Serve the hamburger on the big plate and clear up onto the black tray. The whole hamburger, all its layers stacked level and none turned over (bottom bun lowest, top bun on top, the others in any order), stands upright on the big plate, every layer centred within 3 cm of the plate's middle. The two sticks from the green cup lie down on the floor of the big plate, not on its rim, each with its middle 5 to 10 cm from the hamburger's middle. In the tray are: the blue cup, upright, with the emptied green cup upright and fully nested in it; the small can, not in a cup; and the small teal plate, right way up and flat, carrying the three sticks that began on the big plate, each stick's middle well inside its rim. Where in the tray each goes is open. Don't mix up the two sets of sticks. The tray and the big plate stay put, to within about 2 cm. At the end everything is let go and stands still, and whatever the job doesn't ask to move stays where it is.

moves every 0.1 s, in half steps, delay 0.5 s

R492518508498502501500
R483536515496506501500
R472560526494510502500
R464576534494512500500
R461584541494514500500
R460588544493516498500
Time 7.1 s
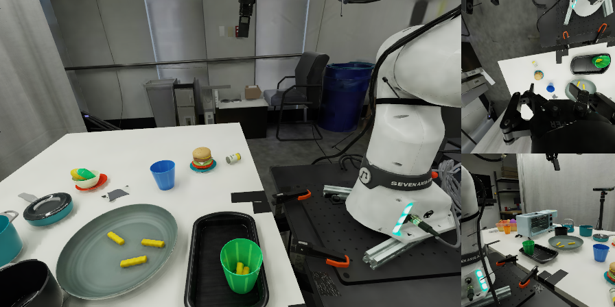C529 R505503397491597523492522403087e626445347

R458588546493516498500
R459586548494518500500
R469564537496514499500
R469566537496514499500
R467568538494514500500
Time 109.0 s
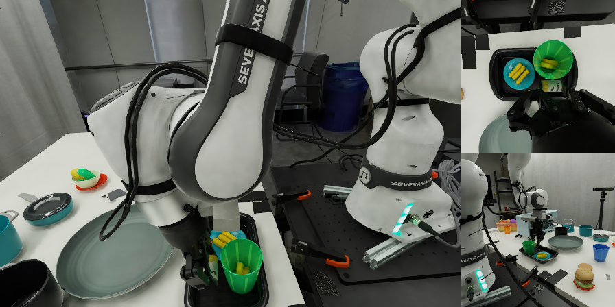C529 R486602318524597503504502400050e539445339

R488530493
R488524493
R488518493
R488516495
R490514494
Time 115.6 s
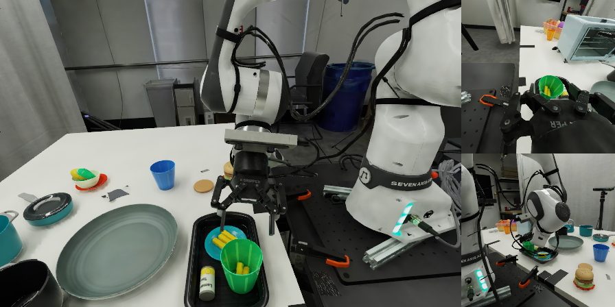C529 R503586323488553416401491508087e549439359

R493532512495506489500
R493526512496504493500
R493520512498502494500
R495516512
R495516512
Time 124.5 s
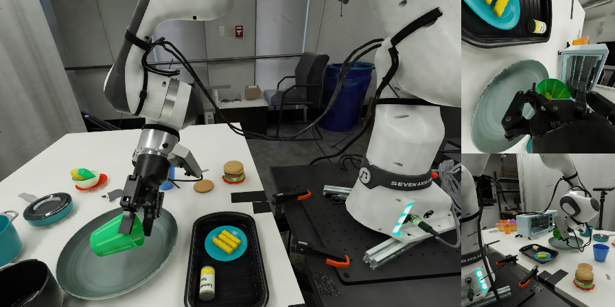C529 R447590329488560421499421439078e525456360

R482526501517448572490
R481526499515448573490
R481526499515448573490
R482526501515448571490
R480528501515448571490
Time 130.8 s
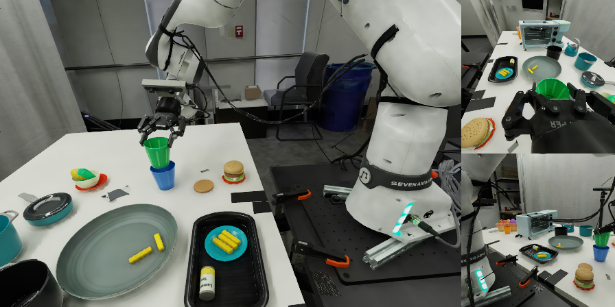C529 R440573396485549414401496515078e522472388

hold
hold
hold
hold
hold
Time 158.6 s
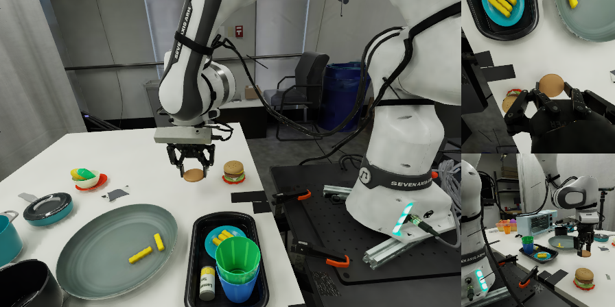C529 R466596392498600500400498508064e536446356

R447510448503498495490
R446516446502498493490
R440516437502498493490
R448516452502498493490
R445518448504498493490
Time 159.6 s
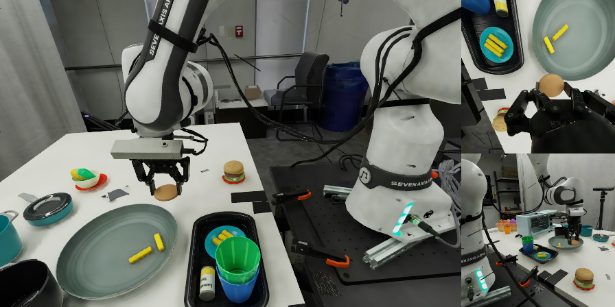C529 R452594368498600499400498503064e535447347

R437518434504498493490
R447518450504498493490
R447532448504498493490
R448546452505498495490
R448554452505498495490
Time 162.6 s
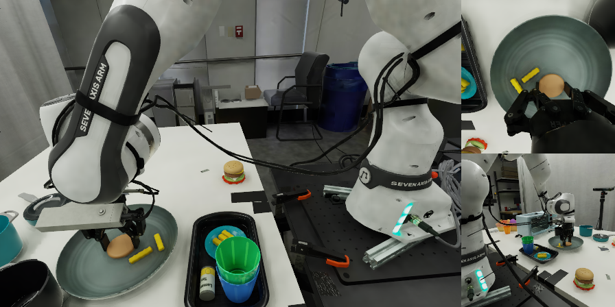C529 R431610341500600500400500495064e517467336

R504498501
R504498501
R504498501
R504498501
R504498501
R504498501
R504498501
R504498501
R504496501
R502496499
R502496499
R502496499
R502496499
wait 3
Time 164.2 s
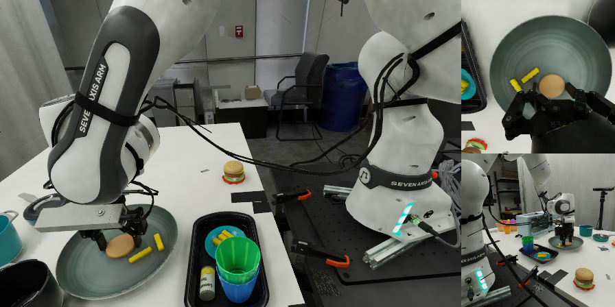C529 R431610341500600500400500496076e517467336

hold
hold
hold
R500482500
R500462500502498499500
R518434520502486499500
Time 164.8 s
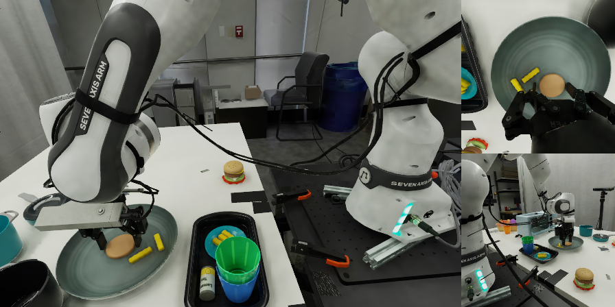C529 R431610341500600500400500496076e518466336

R540414543501476498500
R564424564501472498500
R578438575501474496500
R585456579501474496500
R565474557501482496500
R561484558501482498500
R560488561502480499500
R564490570502478501500
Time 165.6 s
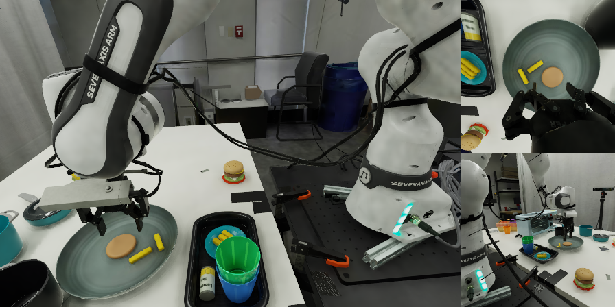C529 R434600345499600500401499486076e523459339

R548490558502484501500
R551486561502484501500
R552484563502482501500
R560484571502478501500
R546486558501484502500
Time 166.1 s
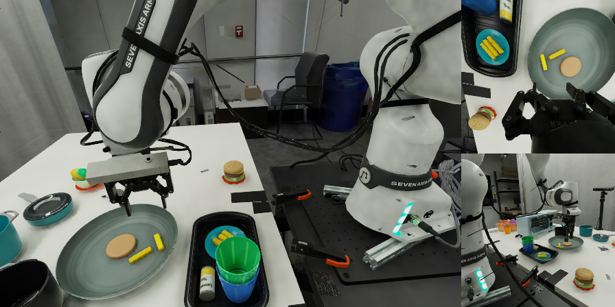C529 R446596356501600500403501475076e531451344

R549486561501484502511
R552484563501482502511
R558484571502480501510
R544486557502484501500
R547486560502484501500
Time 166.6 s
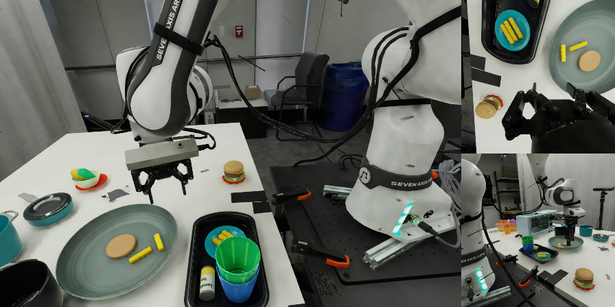C529 R456595366501600500406501465076e536447349

R550484563502482501500
R559484573502478501500
R545486560502484501500
R547486562501484502500
R550484563501482502500
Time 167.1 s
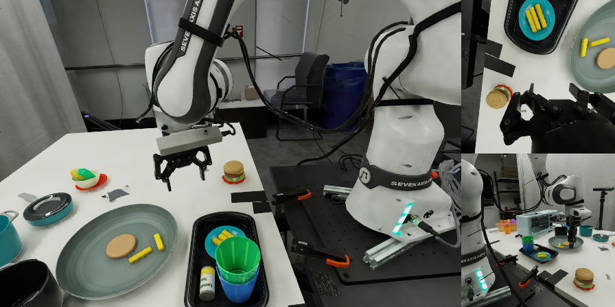C529 R466593376501600500410501456087e541443353

R557484574502480501500
R543486559502484501500
R546486562502484501500
R548488564502482501500
R557488574502478501500
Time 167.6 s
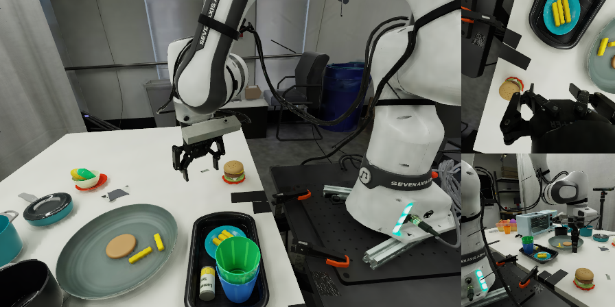C529 R476592386501600500415501447087e547441357

R545490560502484501500
R543494559503484503500
R537500554503482503500
R535504553502482501500
R532504551502484501500
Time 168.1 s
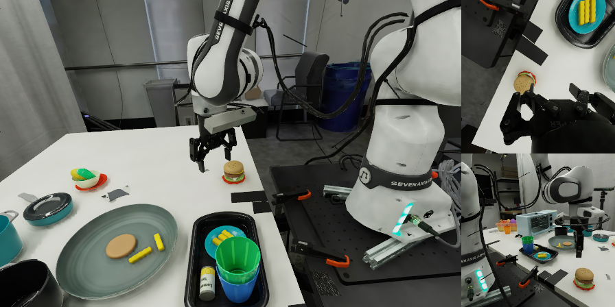C529 R485591396501600500421501439087e552439360

R527504547502488501500
R516502537502492501500
R508506529501494502500
R502512522501494502500
R499516521
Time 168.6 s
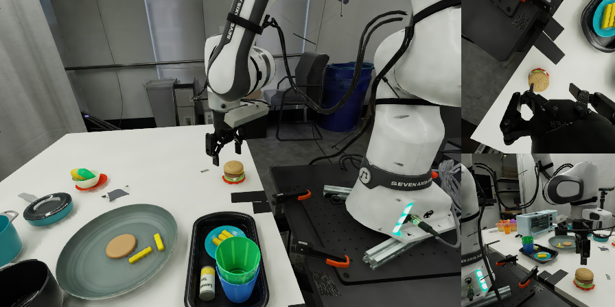C529 R494591404501600500428500431087e555438363

R499520521502496501500
R499524521
R497526521502496501500
R497522519
R495518520
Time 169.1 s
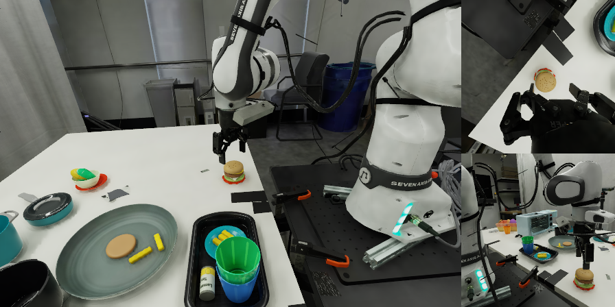C529 R497592408501600499431500427087e555438364

R493512519
R492508517
R490506517
R490506517
R491506515
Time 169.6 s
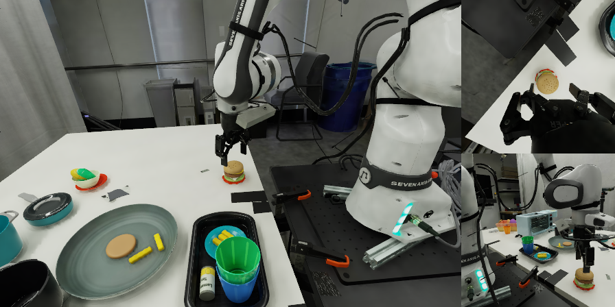C529 R498595409500600500433500426087e553439365

R491506513
R492504508
R493502504
R496502501
hold
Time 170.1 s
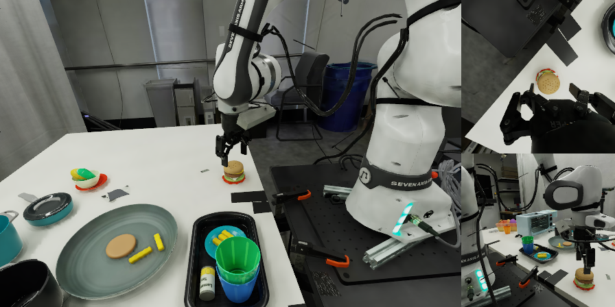C529 R499595409500600500433500426087e552439365

hold
hold
hold
hold
hold
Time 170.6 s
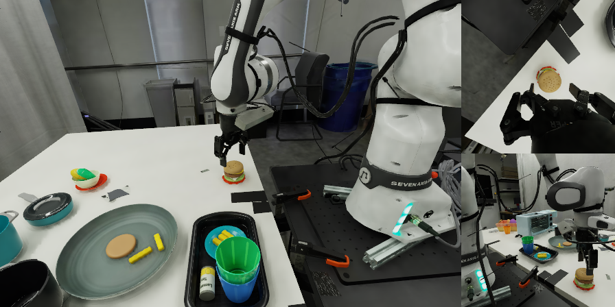C529 R497596411500600501433500426087e550440366

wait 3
R504516499
R504536499
R504554501
R505566503
R505560505
R500554506
R496546507
R494538508
R494528508
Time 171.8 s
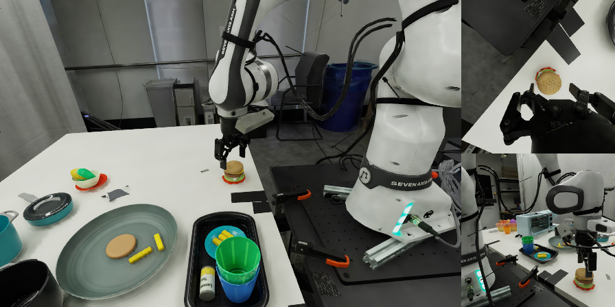C529 R498599410499600500433499426087e547441366

R494524508
R494524508
R493524506
R495526505
R495524505
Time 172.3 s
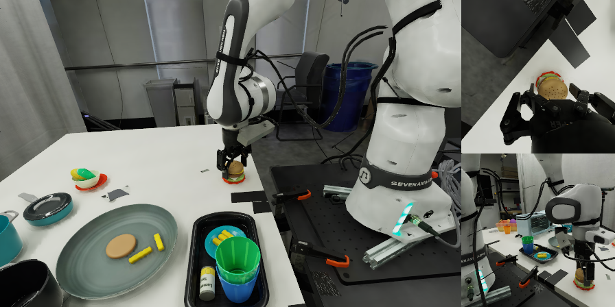C529 R499608410500600500433500426087e540446370

R495518505
R496512507
R496508507
R495506505
R495504505
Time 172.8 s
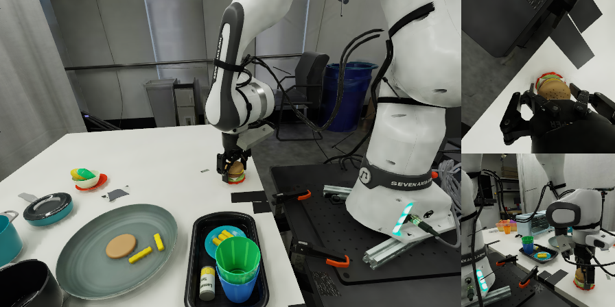C529 R498611410500600500433500426087e538448371

R497504503
R499504502
hold
hold
hold
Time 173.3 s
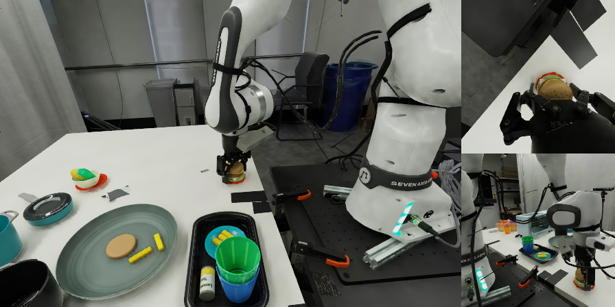C529 R498612410500600500433500426087e537449372

hold
hold
R500498500500500500484
R500498500500500500484
R500498500500500500487
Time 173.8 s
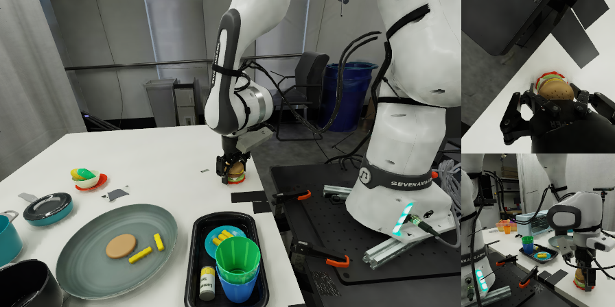C529 R498613411500600500433500426087e536450373

R502500499499500498493
R502500499499500498493
R502500499500500500493
hold
hold
hold
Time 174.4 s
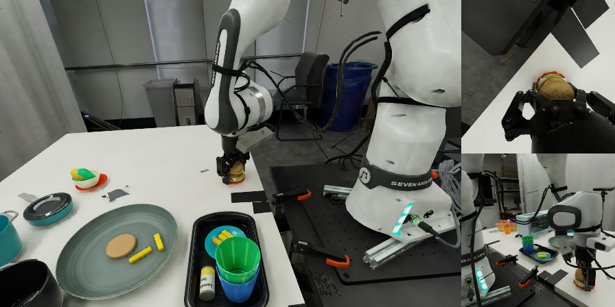C529 R498613411500600500433500426079e536450372

hold
R502482499
R502466499
R493436489
R483406475
R464406450
R452414428
R454434421
R456456419
R457474423
R456482429
R449488431
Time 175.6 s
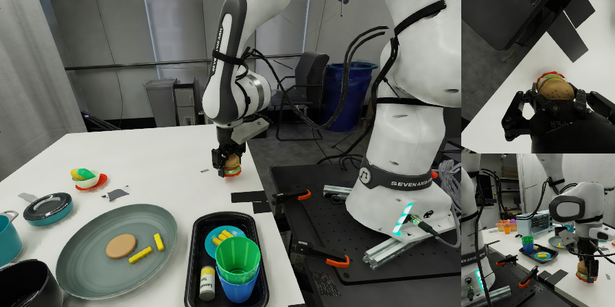C529 R493604410499600502434501425079e540446367

R440488431
R439492433
R436496432
R434500431
R437502434500502494490
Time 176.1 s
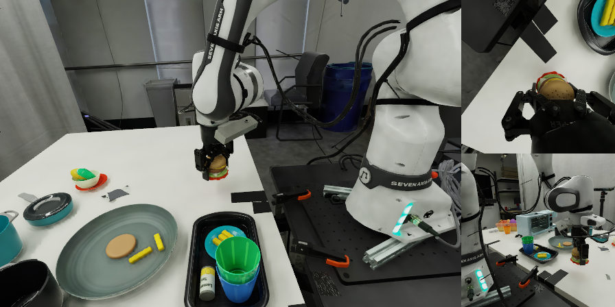C529 R483598396498600501434499425078e544442360

R435504433500502494490
R432504431501502496490
R435504434
R435504433
R433504433503502495490
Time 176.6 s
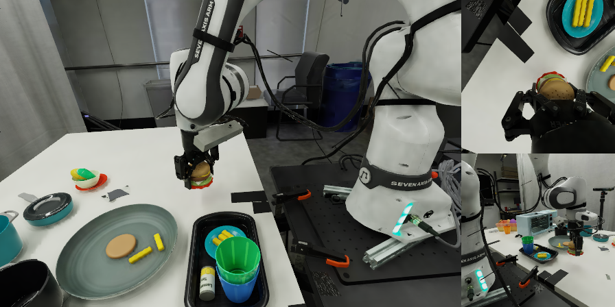C529 R472597383498600500434498425078e541443356

R435502434503502495490
R433502433503504495490
R430504432503504495490
R433504435503502495490
R431506434503502495490
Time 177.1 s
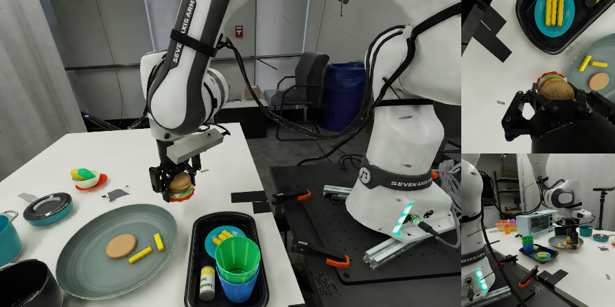C529 R460597370498600499434498425078e536446351

R431508434503502495490
R434508437503502495490
R434516437503502495490
R437522442503502495490
R443526449505504497490
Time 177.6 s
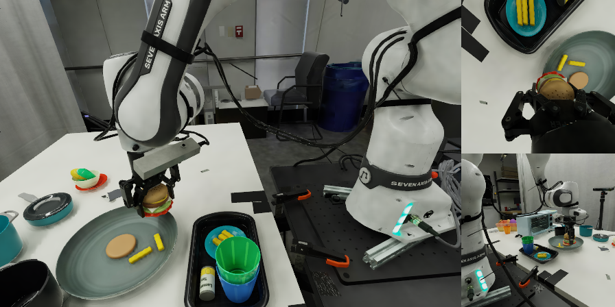C529 R448597358498600499434498425078e531450347

R457524462505504497490
R468528473505502497490
R479530483503502495490
R485530490
R487526491
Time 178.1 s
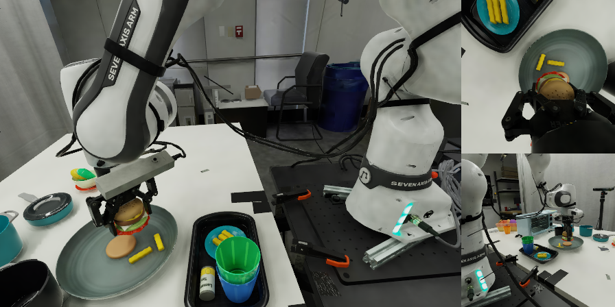C529 R437599346498600499434498425078e526456342

R489520490
R492518492
R492516492
R492516494
R492516494
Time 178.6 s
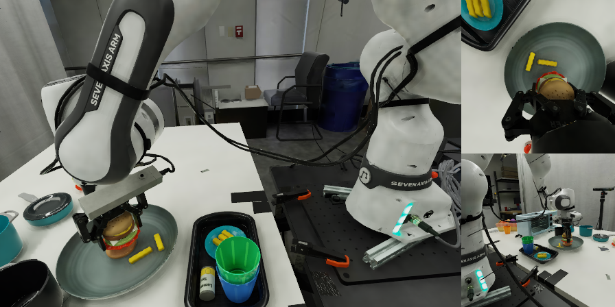C529 R432604342499600500434499425078e521461340

R492510494
R492506494
R490502494
R490500494
R492500494
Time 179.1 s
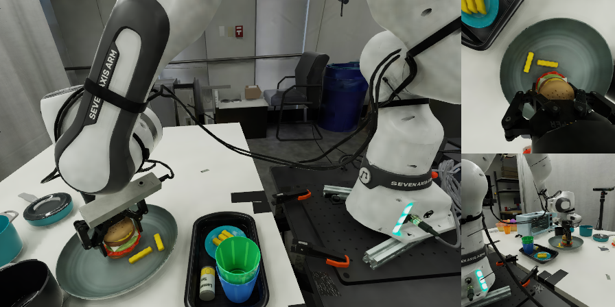C529 R432608341500600500435500424078e519464339

R492500494
R493500496
R496500499
R498500501502500499514
R501500502502500499509
R501500502502500499509
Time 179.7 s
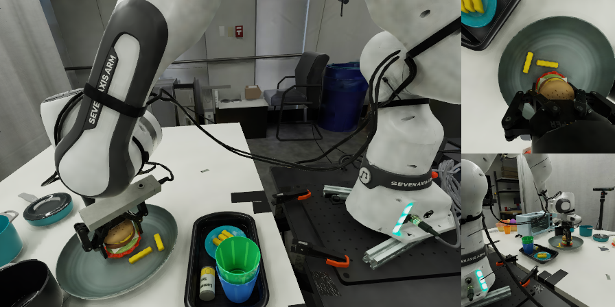C529 R432609341500600500434500425078e518465339

hold
hold
hold
hold
hold
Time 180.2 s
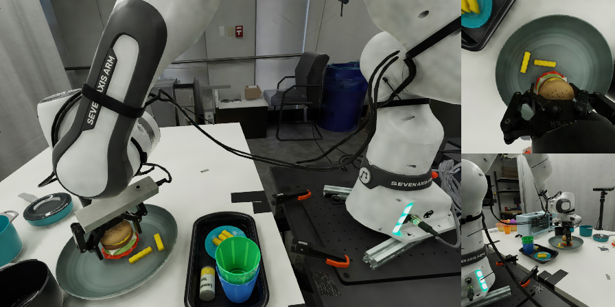C529 R431609341500600500433500426086e518465339

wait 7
R502484499
R502468499
R502442499
R502420499
R504404501
R506398500
R511392501
R515390500
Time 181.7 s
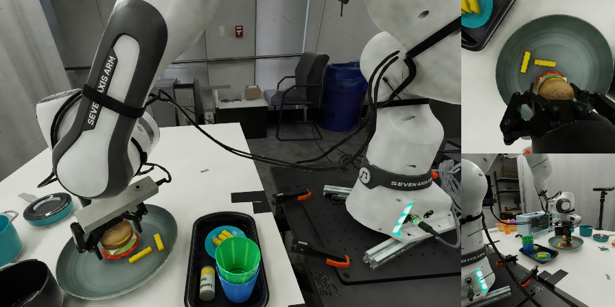C529 R430608341500600501433501426087e518465339

R519404501
R521416501
R521446501
R521470501
R520488499
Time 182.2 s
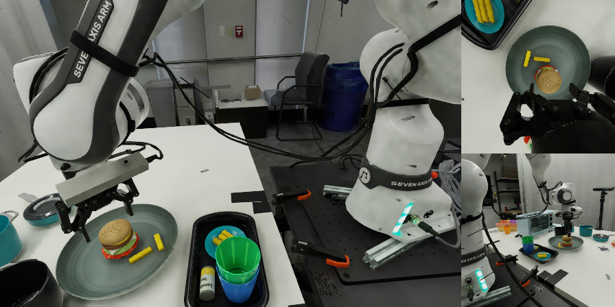C529 R428593341500600501433501426087e524458341

R518496499
R516496500
R512494499
R508492500
R504492499
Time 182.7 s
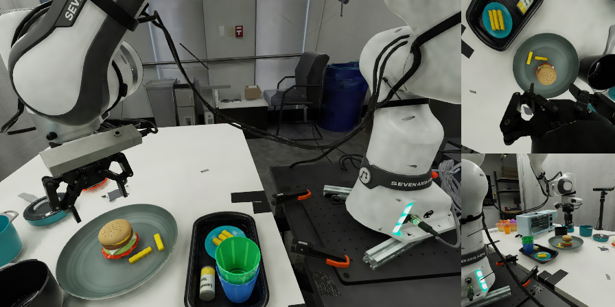C529 R429581341500600500433500426087e529452342

R500494500
hold
R496502501
R496504501
R496504499
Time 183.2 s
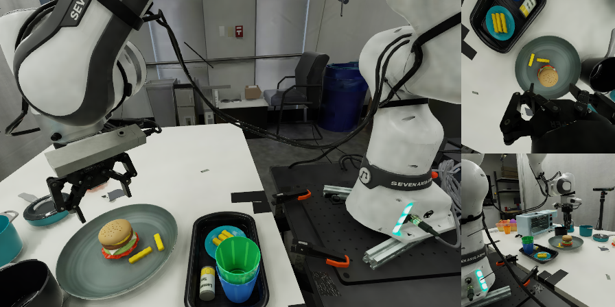C529 R431581341501600501433501426087e530452341

R496504499
R496504499
R496504499
R496504499
R496504499
R496504499
R498504499
R498504501
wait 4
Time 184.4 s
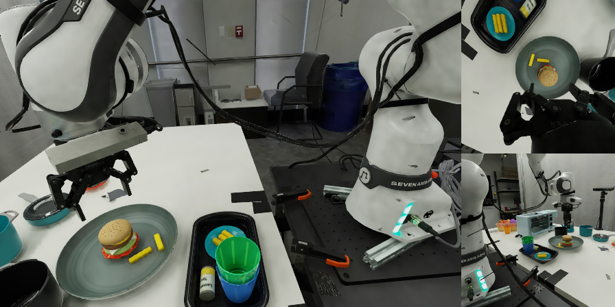C529 R431580341500600501433501426087e531451342

hold
hold
hold
hold
hold
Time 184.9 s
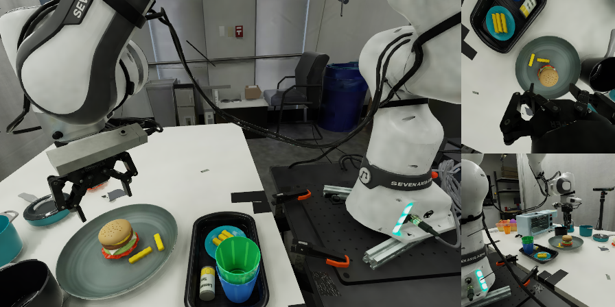C529 R431581341500600501433501426087e531451341

done
